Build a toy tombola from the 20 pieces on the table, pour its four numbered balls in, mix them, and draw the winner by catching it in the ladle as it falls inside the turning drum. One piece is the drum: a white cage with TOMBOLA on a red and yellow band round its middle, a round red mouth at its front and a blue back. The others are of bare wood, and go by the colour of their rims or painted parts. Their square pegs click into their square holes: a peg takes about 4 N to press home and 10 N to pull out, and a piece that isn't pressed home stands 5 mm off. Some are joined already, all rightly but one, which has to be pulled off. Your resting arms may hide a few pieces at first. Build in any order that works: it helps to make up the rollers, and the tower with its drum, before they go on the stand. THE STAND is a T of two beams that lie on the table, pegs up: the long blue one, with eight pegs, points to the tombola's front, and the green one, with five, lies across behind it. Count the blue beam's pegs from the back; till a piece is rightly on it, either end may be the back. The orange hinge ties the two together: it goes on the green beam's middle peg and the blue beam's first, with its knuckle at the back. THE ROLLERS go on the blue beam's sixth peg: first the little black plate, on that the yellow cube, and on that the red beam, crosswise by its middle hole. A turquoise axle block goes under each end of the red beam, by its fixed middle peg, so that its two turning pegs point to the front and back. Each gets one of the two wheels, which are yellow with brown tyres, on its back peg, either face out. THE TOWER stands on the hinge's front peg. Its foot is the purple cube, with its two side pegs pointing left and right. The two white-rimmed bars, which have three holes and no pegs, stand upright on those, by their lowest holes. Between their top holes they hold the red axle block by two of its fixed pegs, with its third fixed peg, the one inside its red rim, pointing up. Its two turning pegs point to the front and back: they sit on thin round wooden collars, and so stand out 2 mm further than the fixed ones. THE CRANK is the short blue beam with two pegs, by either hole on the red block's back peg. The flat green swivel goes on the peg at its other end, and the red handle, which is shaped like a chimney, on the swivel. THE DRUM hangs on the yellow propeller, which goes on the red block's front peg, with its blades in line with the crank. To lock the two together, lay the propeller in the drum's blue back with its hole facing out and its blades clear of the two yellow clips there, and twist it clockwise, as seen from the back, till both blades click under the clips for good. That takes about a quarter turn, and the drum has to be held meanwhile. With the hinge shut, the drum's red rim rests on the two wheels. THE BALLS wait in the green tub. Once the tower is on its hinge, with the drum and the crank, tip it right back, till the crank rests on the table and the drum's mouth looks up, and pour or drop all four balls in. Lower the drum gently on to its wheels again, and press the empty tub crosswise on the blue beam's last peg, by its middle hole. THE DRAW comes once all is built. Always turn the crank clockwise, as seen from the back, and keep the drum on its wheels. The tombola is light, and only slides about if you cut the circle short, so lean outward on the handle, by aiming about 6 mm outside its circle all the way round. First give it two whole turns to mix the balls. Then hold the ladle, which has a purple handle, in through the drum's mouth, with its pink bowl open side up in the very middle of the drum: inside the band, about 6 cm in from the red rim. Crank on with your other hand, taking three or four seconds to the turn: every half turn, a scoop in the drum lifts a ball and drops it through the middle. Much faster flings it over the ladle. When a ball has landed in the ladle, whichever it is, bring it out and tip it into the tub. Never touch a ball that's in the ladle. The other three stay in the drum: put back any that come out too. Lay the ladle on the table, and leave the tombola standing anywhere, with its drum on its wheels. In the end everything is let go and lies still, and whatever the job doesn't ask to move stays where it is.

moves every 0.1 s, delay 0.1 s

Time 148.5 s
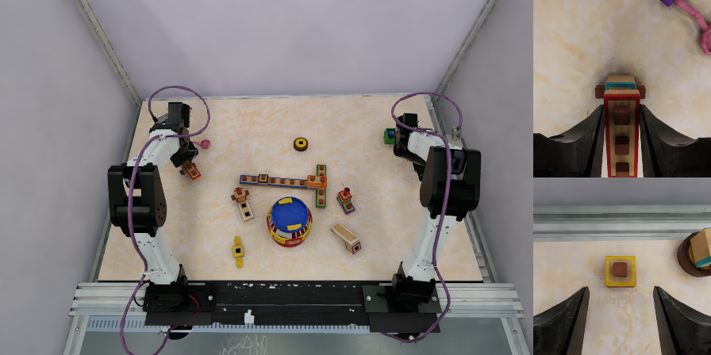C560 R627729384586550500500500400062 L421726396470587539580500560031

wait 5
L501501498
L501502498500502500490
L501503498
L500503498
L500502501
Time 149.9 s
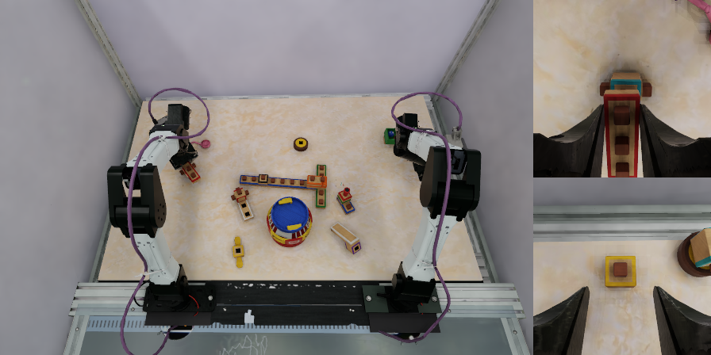C560 R627729384586550500500500400062 L420727394470587538580502560031

L501501504
L501501504
L501500504
L501500503
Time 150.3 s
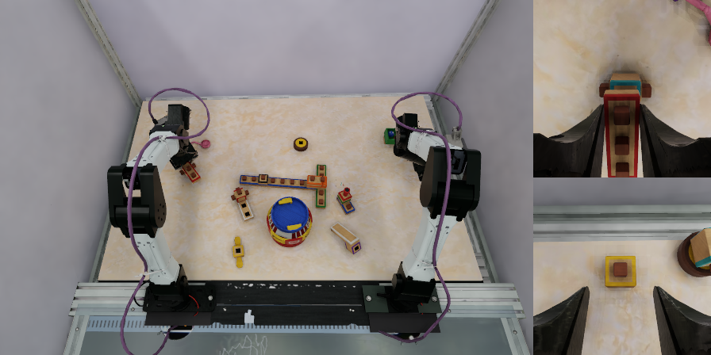C560 R627729384586550500500500400062 L420727394470587539580501560031

L501501502
hold
hold
hold
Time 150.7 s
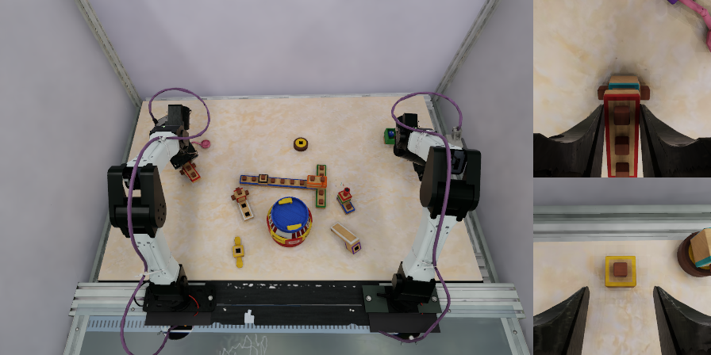C560 R627729384586550500500500400062 L420727395470587540581501559031

hold
hold
hold
hold
hold
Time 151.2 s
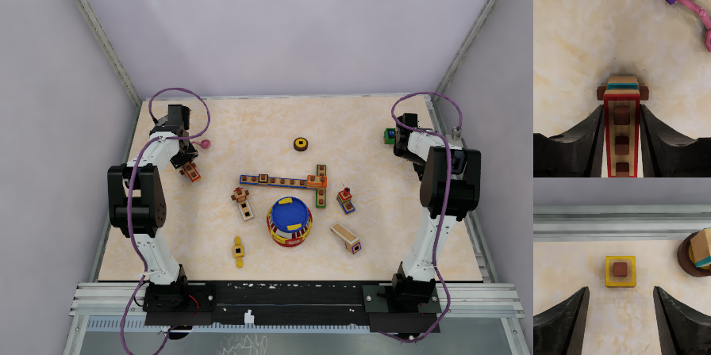C560 R627729384586550500500500400062 L420727395470587540581501559031

L500499500
L500499500
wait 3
L500500500
hold
L500501500
L500502500
L500503500
L500503500
L500504500
L500505500
L500505500
L500506500
L500506500
L500506500
L500506500
L500506500
L500505500
L500504501
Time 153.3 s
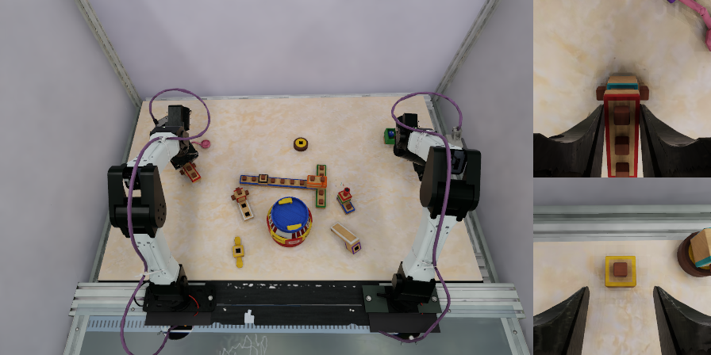C560 R627729384586550500500500400062 L421728395470587540581500559031

L500504500
L500503500
L500503500
L500503500
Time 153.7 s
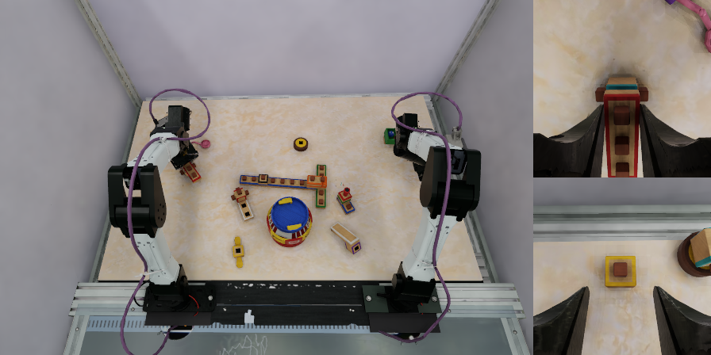C560 R627729384586550500500500400062 L421728395470587540581500559031

L500503500
L500503500
L500503500
L500502500
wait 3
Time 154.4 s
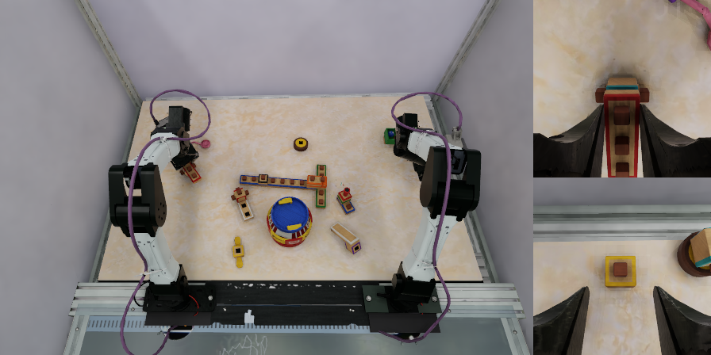C560 R627729384586550500500500400062 L421729395470587540581501559031

hold
L501512494496500499490
L503524487493500498490
L503529482490501498490
L503532476487501498490
L503528477488501498490
L503527477488501498490
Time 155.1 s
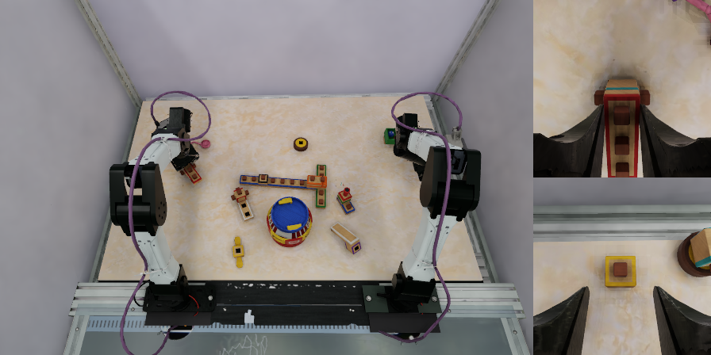C560 R627729384586550500500500400062 L421730395470587539581501559031

L503527477488500498490
L502528476488500498490
L501517485492500499490
L500507493496500500490
L500503497499500500490
L500499500501500500490
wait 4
L500498497499500500490
L500497494497500500490
L503486498498503499490
L505476501499506499490
L522467515507521497490
L538460531516536495490
L550461536523546496490
L557463537529551497490
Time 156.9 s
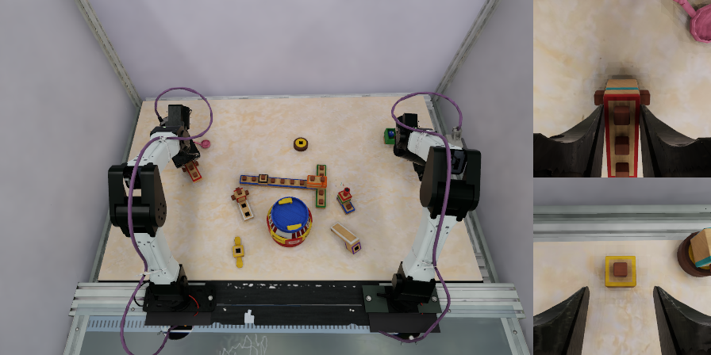C560 R627729384586550500500500400062 L424727398480587546589496546031

L560471528530552500490
L561474525531552502490
L559471522533551504490
L558466521537549505490
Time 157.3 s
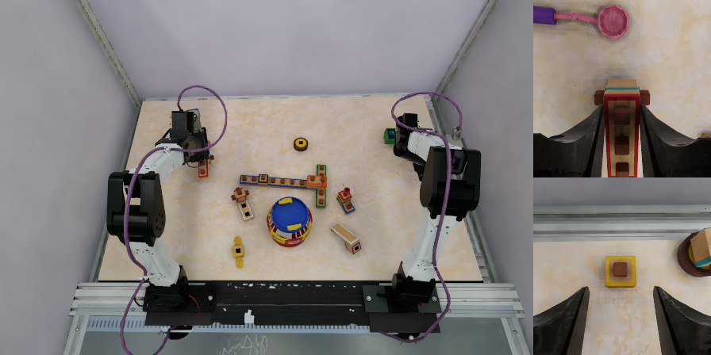C560 R627729384586550500500500400062 L438726402507576565599490502031

L554469515536544505490
L550474510535539505490
L535488506524526503490
L523500503514515501490
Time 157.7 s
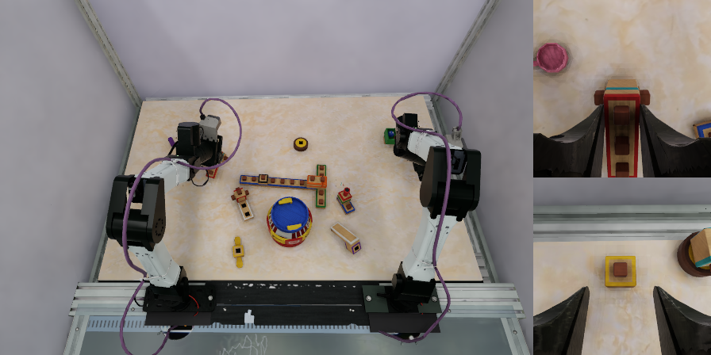C560 R627729384586550500500500400062 L450727403530561573593497464031

L514499504509508499490
L511502503505505499490
L511503501503505499490
L511502501502505499490
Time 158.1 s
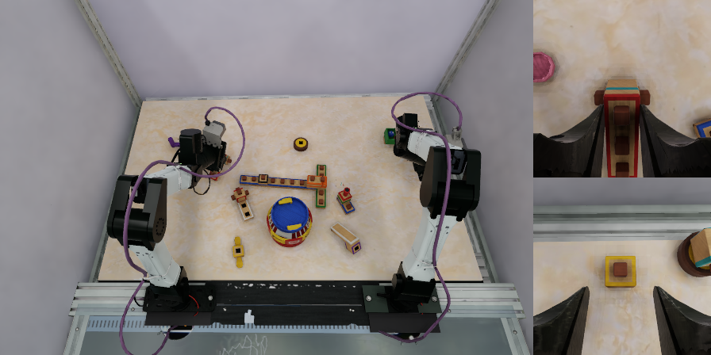C560 R627729384586550500500500400062 L452729402534557575591500459031

L510501501501504499490
L510501500501504499490
L511501500501504499490
L510501500501504499490
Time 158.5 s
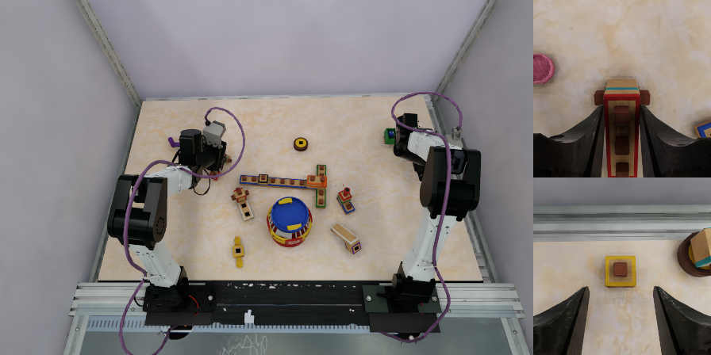C560 R627729384586550500500500400062 L452729402534556575591500459031

L510501500501504499490
L510501500500504499490
L509501499500504500490
L509501499500504500490
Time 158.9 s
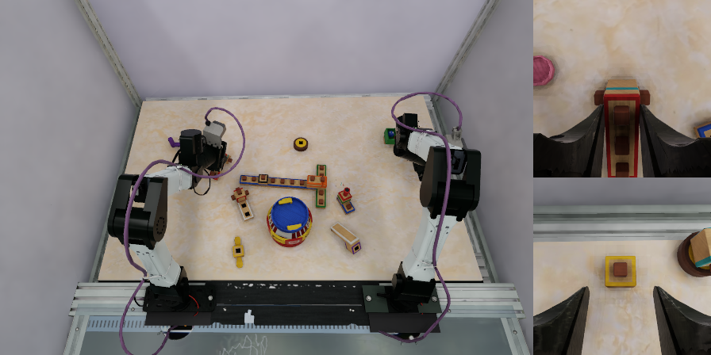C560 R627729384586550500500500400062 L452729403535555576591500458031

L507501499500503500490
L505501499
L502501499
L501501499
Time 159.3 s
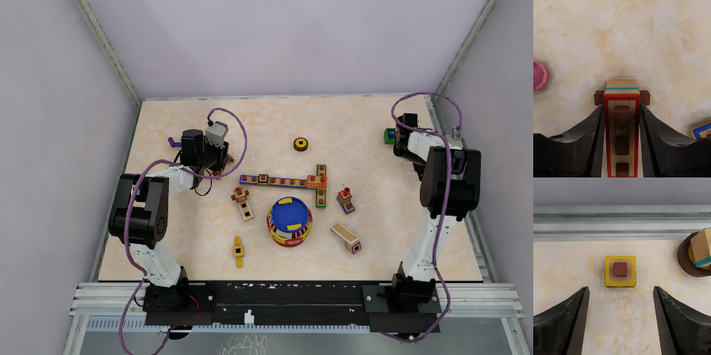C560 R627729384586550500500500400062 L454729403536555575590501456031

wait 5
R501501502
R503502503501499500500
R505504504
R506507505
R509510504
R510512502
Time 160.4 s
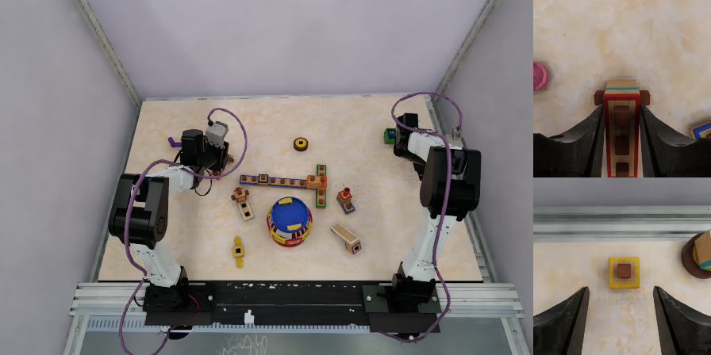C560 R628729385587550501500501400062 L454729403537555575590501455031

R510515501
R510517501
R509518501
R509517501
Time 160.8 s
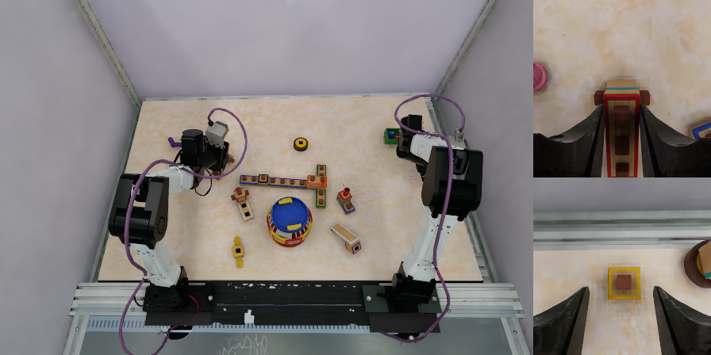C560 R631732385587549500500501400062 L454729403537555575589501455031

R507515500
R505513500
R502511500499499502482
R501510500499499502482
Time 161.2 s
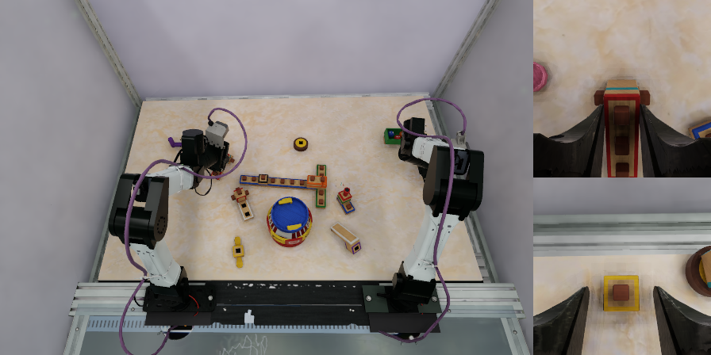C560 R633734384587549500500501400060 L454729403537555575589501455031

R500509501499500502481
R500509501499500502493
R500509500499500502495
R500507501
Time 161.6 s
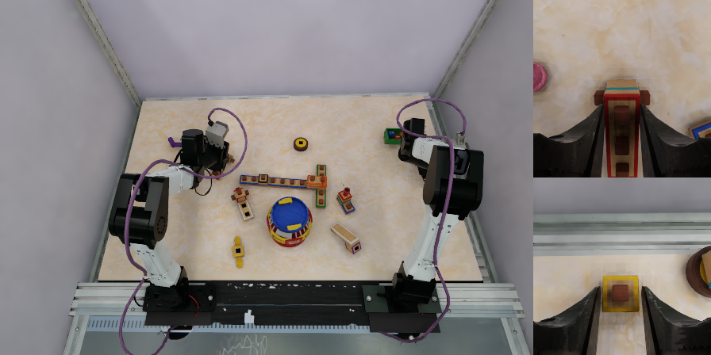C560 R633734384587549500500501400039 L454729403537555575589501455031

R501505501
R501503501
R501501502500500500479
R500499502501499500479
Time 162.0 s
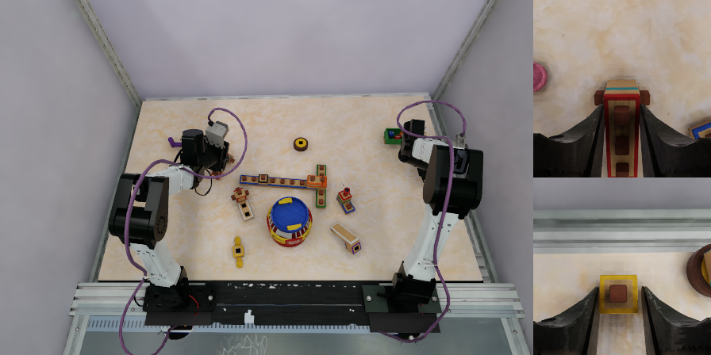C560 R633736383586551499500500400036 L454729403537555575589501455031

R500499503501499500485
R500499503501499500487
R500499501500500500487
R500499501500500500487
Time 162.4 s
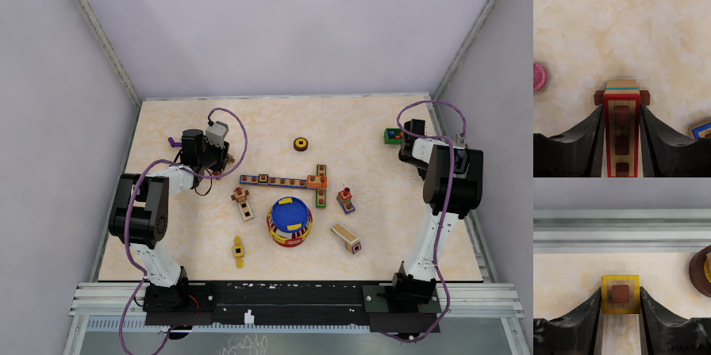C560 R633736384586551500500500400031 L454729403537555575589501455031

hold
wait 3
R500499500 L500501499500500500514
L500501500500500500514
R500500499 L500501499500500500513
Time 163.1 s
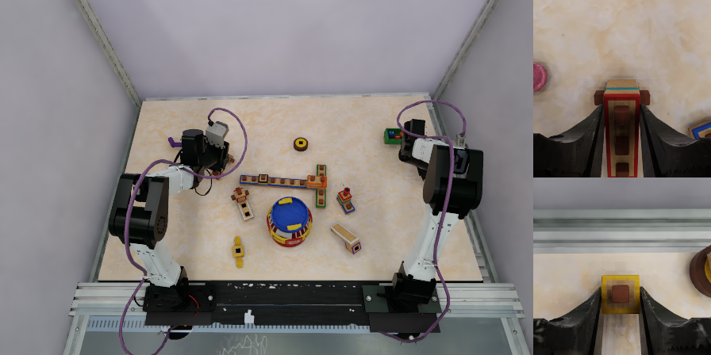C560 R633736384586551500500500400031 L454730402537556574589500455037

L498495504
R500498497498500500490 L496489506505499500500
R499496495497500501490 L496488505505499500500
R497487496495498502490 L495485502504499500500
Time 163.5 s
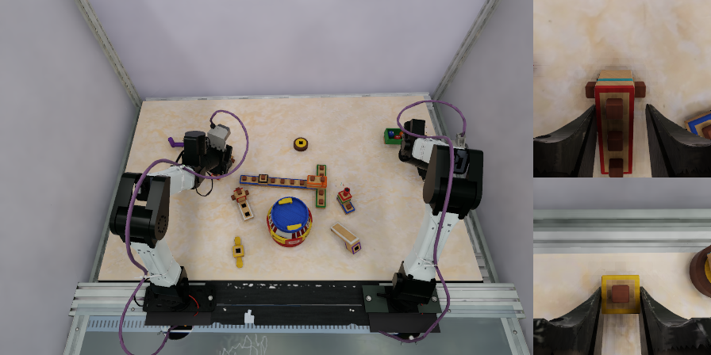C560 R633736384586551500500500400031 L455732400537559572589499455044

R494479497494497504490 L493483498503500500500
R477479509493486510490 L491478490501500501500
R459479521492477515490 L488474483500500501500
R445482528492469518490 L484473475495499503500
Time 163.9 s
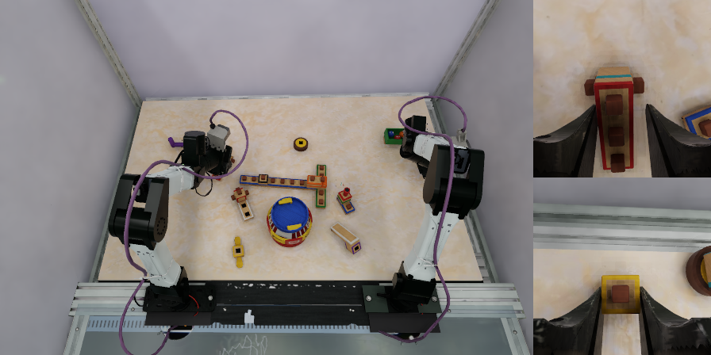C560 R631735385583555501505494400031 L455731399537560570589498454044

R435482536494465518490 L479477469489498505500
R433483534495463517490 L481488472481498510500
R434485530496463516490 L483493480476499513500
R434485527496462515490 L486494494476499516518
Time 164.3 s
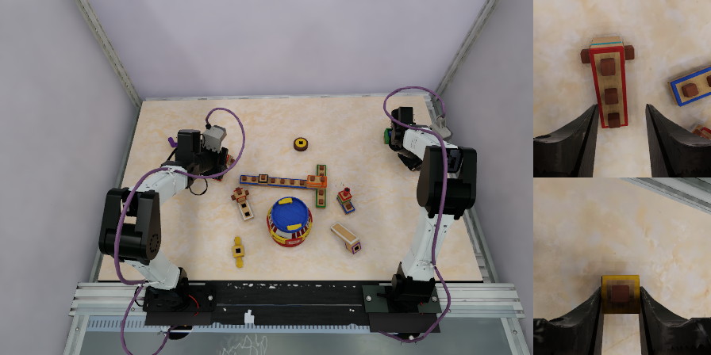C560 R614734394569570519537488408031 L452725390535570562589495456044

R432482527498462515490 L488502497475500517518
R431478528501461514490 L491512497476501517513
R429477527503460514490 L494514498478502516500
R428476524504460513490 L496511505488502512500
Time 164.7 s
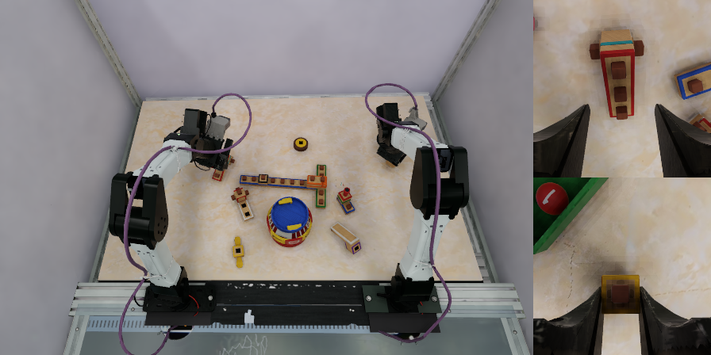C560 R593735400546582534571489430031 L451726393525587543590496457062

R428474524505459512490 L497508513497502508500
R426472522507459511490 L496505510501501505500
R425471520508458511490 L495502509503501504500
R425471517509458511490 L495497510504501503500
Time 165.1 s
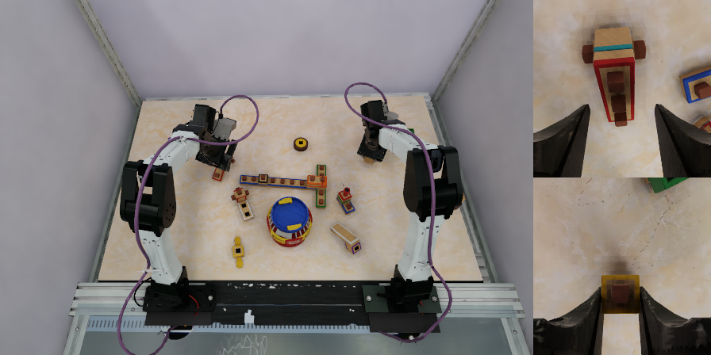C560 R573735403522587545592497461031 L451730393522591536590496457062

R425469515510458512490 L496495510505501503500
R425467513512458512490 L496495510505501503500
R424467510513457512490 L496495510505501503500
R423466506514457511490 L496495510505501503500
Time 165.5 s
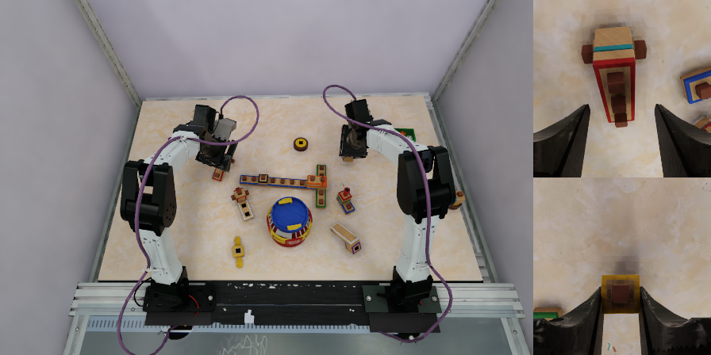C560 R557734404499587549600505493031 L451730393522591536590496457062

R423465504515457512490 L496495510505501503500
R423464501517457512490 L496495509504501503500
R424464499518457513490 L497495508504501502500
R425464495519457513490 L499495506
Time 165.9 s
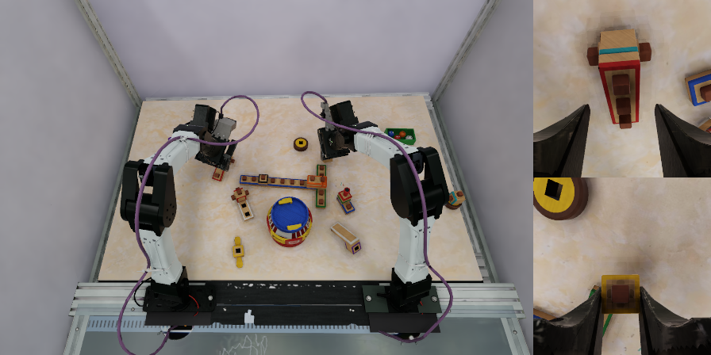C560 R537731402474584548594512531031 L451729394520590538590499456062

R425464491519457514490 L500496505
R425464486520457514490 L500496503
R426465483520456515490 L500497502
R428466479520457515490
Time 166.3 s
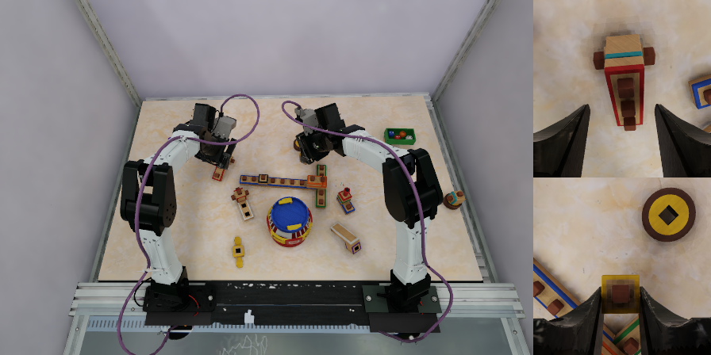C560 R516727398447575540571514569031 L450729396519590540589501455062

R429467475521457516490
R431468472521458517490
R432469468522457518490
R437475466520460518490
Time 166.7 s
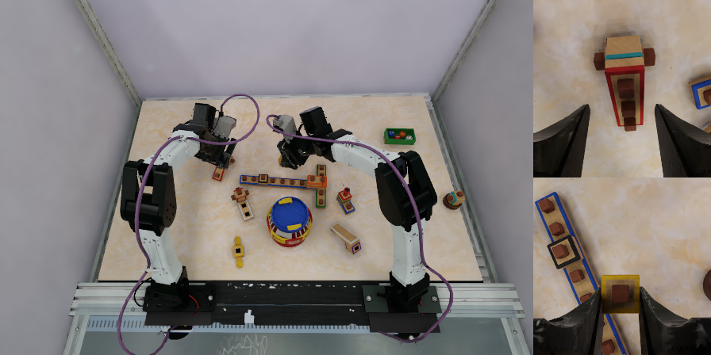C560 R501722392429564529544509589031 L450729396519590540589501455062

R442482464519463517490
R459498473512474513490
R475513480506484508490
R488518487501492505490
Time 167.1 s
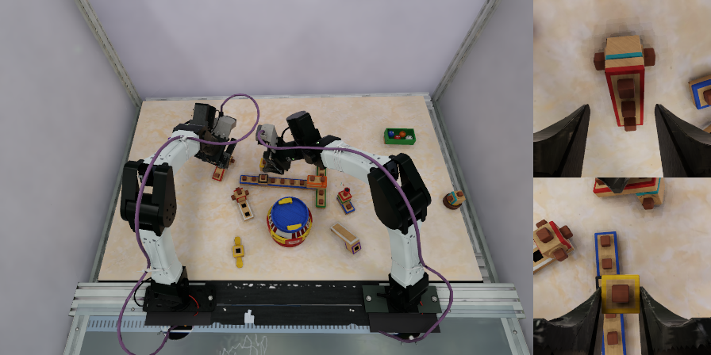C560 R486719384416553515517498599031 L450729396519590540589501455062

R495516489499495503490
R495505491500496504490
R494498493501496504490
R494497493501496505490
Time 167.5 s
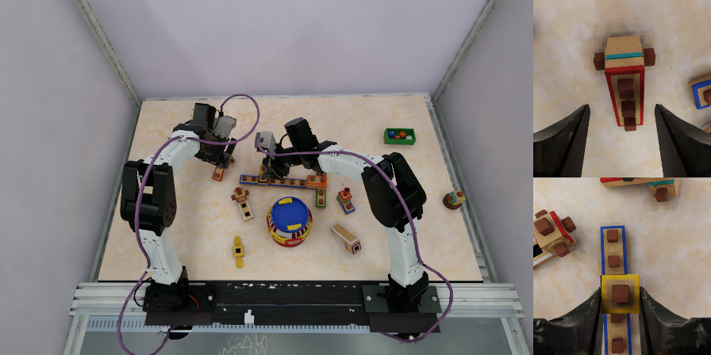C560 R486724383417554513515500599031 L450729396519590540589501455062

R494497493501496504490
R494497493501496504490
R494497493501496504490
R494497493500496504490
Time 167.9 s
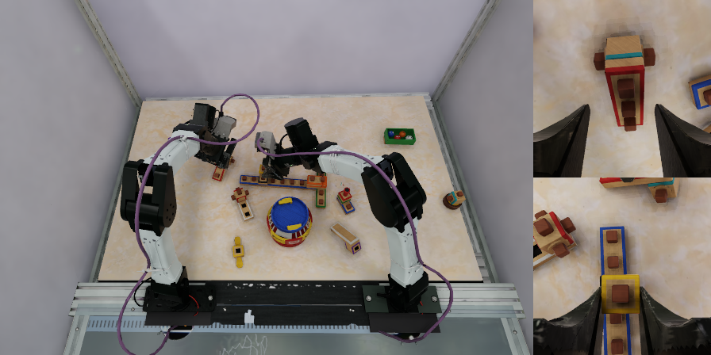C560 R486724383416553513515499599031 L450729396519590540589501455062

R495496494500496503490
R495495496501497503490
R497496497
R498498499
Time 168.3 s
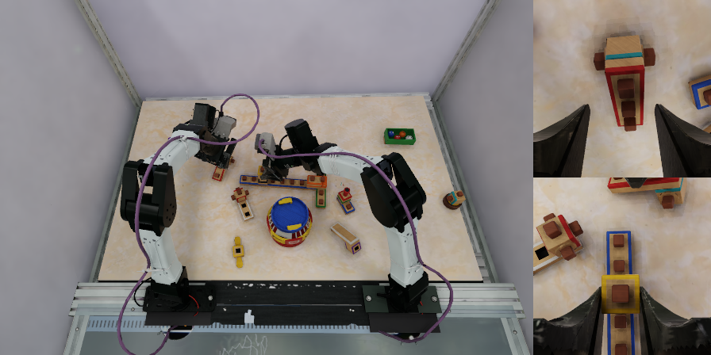C560 R485724382414551510512500599031 L450729396519590540589501455062

hold
R501498501
R501498501
R501498501
hold
R501498501
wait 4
R501500501
R501502500
R502502501500500499490
R502503501
R502502501
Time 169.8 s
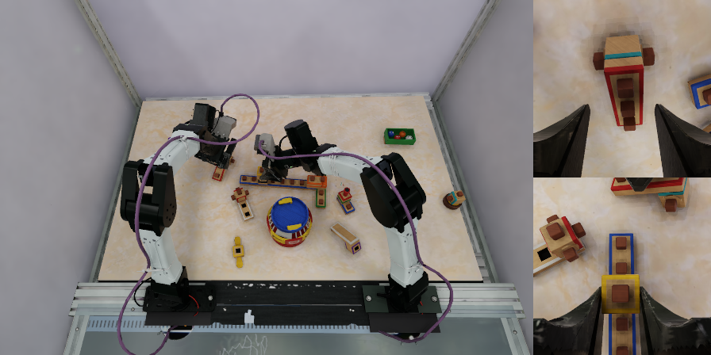C560 R484724381414550510511499599031 L450729396520590540589500455062

R502502501
R502502501
R502502501
R502502501
R501502500
R501502500
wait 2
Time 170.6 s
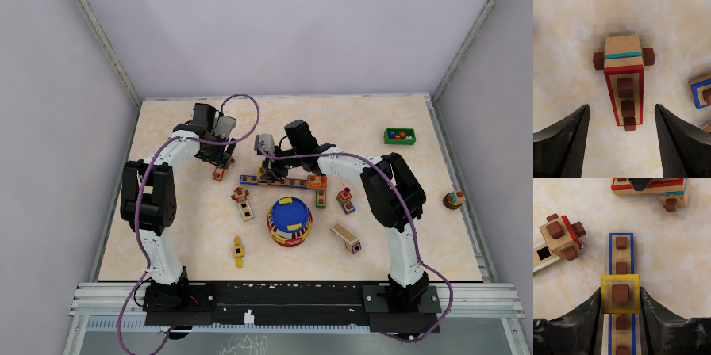C560 R484724381414550509510499599031 L450729396520590540589500455062

hold
hold
hold
hold
R501501501
hold
R501501502
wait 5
R501500501
R501501502
R501501502
hold
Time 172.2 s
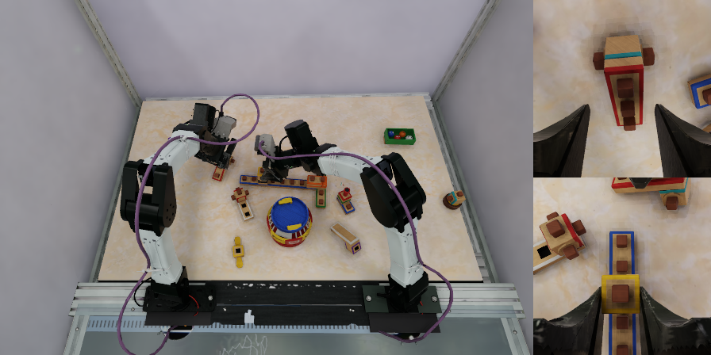C560 R485724381414551509510499599031 L450728396520590540589500455062

hold
hold
hold
hold
hold
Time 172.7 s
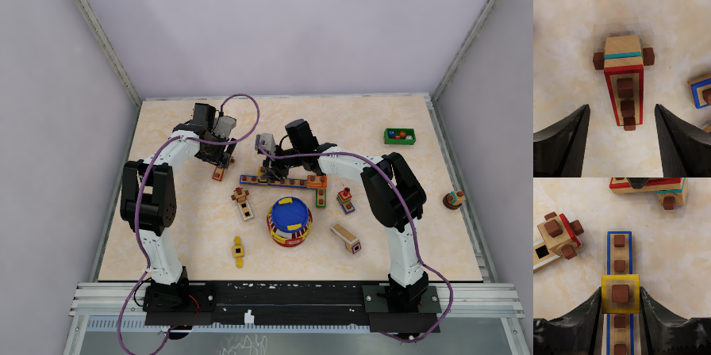C560 R485724382414550510510499599031 L450728396520590540589500455062

R500502499
hold
R499500499
R499499498
R498499498
R498500498
R498500498
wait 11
R499496501501500501490
R498491503502500501490
R497486505507500506490
R496480507513500510490
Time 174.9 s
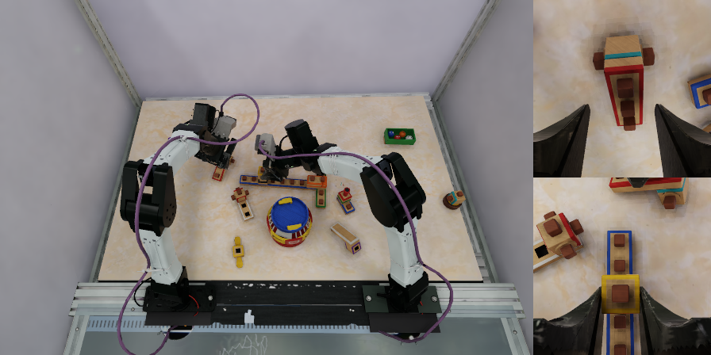C560 R485724382414550510510499599031 L450728396520590540589500455062

R497480505516500512490
R500480502516500513490
R501476501517500514490
R502476500516500514490
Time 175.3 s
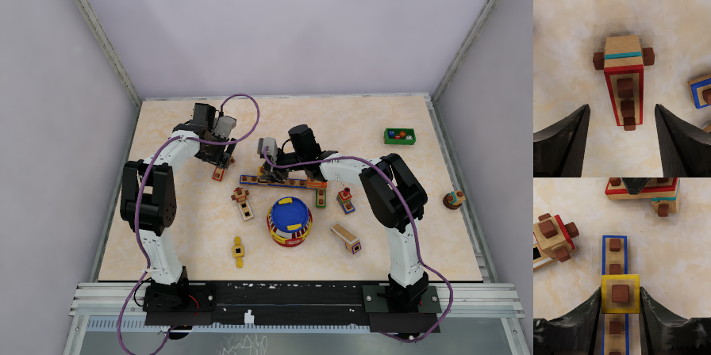C560 R484725382411543514511489599031 L450728396520590540589500455062

R503478499515500513490
R504481497513500512490
R505485496509500509490
R506489495505500506490
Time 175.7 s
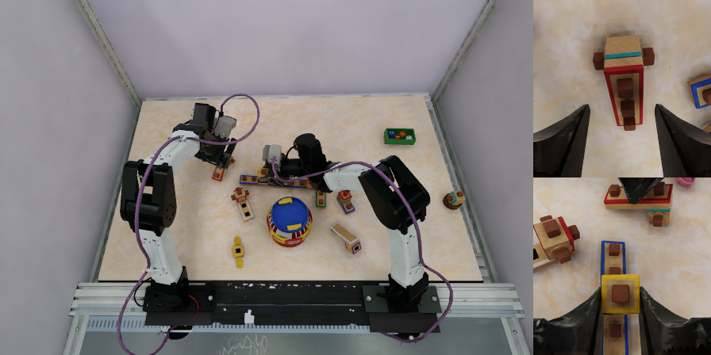C560 R485724381407532518512479597031 L450728396520590540589500455062

R506491496502501503490
R506493496500501501490
R506493497
R506493498
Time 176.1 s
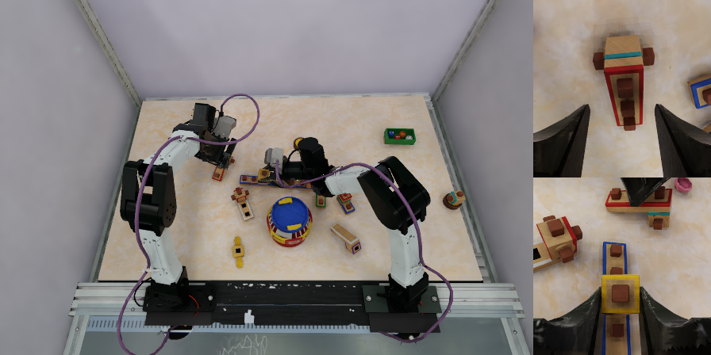C560 R485724380406529519512477596031 L450728396520590540589500455062

R506493498
R506493497
R506493498
R506493498
R505492498
R503490500
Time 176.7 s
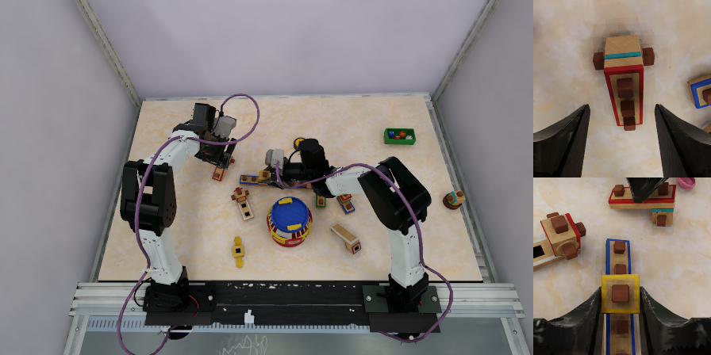C560 R486725379407530519512478597031 L450728396520590540589500455062

R502491501
R501496502
R501502501
R501504501
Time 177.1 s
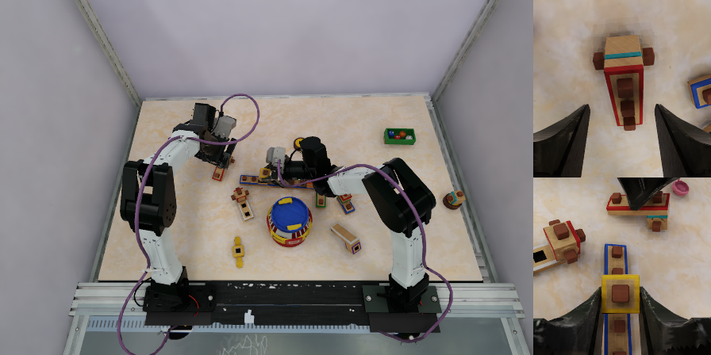C560 R486722379406529520513477596031 L450728396520590540589500455062

R500504500
R500503500
R500503500
R500503500
R500503500
R500503500
R500503500
R500503500
R500503500
R500503500
R500503500
R500503500
R500503500
R500503500
R500502500
R500502500
R500502500
R499502500
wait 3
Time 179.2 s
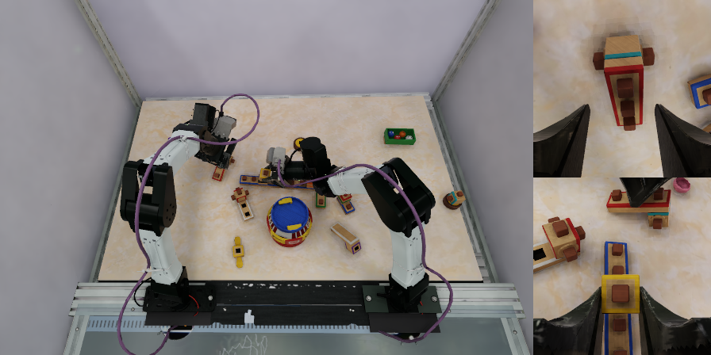C560 R486723379406529520513477597031 L450728396520590540589500455062

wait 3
R499501501
R500502502
R500504502
R500505502
R500505501
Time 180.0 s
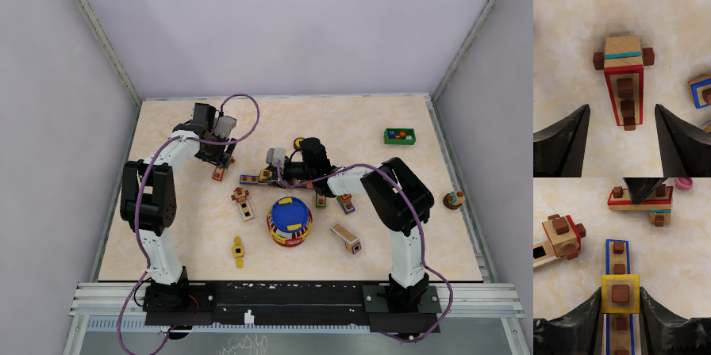C560 R486724379407530519513478597031 L450728396520590540589500455062

R500505501
R500503501501500501490
R501503500
R500503502
